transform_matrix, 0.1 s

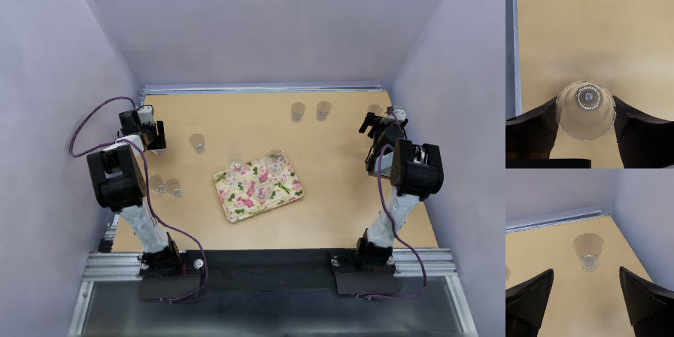R 493 -437 121, 97 -26 -4, -26 -97 0, 83. L 453 421 56, 69 4 -72, 5 -100 0, 61. Camera -160 35 948, 48 1 -88, -1 -100 -1
right matrix: 0.035 -0.260 0.965 0.493 -0.011 -0.966 -0.259 -0.437 0.999 -0.001 -0.036 0.121; gripper: 0.083
left matrix: 0.724 0.052 0.688 0.453 0.036 -0.999 0.037 0.421 0.689 -0.002 -0.725 0.056; gripper: 0.061

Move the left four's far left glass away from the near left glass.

left matrix: 0.721 0.034 0.692 0.456 0.029 -0.999 0.020 0.417 0.692 0.006 -0.722 0.053; gripper: 0.020
